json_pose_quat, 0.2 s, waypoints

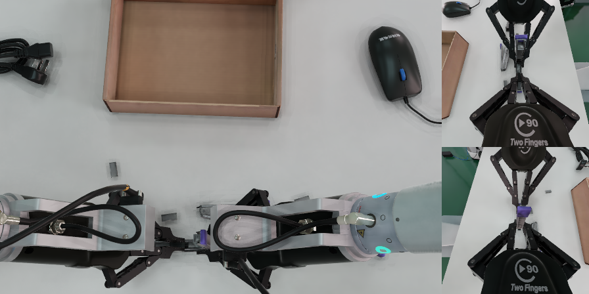R 374 25 40, 0 67 -75, 100 0 0, 16. L 374 65 37, -1 -66 -75, -100 0 1, 8. Camera 299 -2 847, 25 1 -97, 0 -100 -1
{"right": {"position": [0.374, 0.025, 0.040], "rotation": [0.253, -0.662, -0.660, -0.251], "gripper": 0.016}, "left": {"position": [0.374, 0.065, 0.037], "rotation": [0.251, 0.661, -0.663, 0.246], "gripper": 0.008}}

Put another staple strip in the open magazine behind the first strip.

{"right": {"rotation": [0.254, -0.662, -0.659, -0.251], "gripper": 0.000}, "left": {"position": [0.375, 0.065, 0.037], "gripper": 0.023}}
